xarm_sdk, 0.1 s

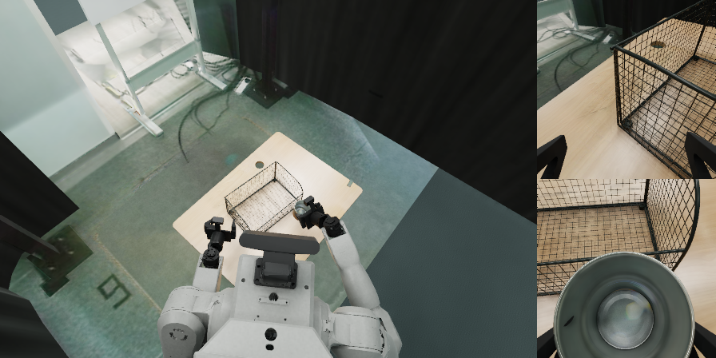R 533 -114 130, 59 52 -62, 66 -76 -1, 74. L 446 240 138, 94 -3 -35, -3 -100 0, 90. Camera -96 10 1415, 52 3 -85, 10 -100 2
right.set_servo_cartesian([532.8, -114.5, 129.7, -179.4, -51.5, 40.4])
right.set_gripper_position(703)
left.set_servo_cartesian([446.0, 240.5, 138.0, -179.5, -69.8, -2.2])
left.set_gripper_position(847)

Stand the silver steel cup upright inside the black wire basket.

right.set_servo_cartesian([534.0, -107.0, 190.9, -179.1, -57.7, 44.1])
right.set_gripper_position(603)
left.set_gripper_position(844)
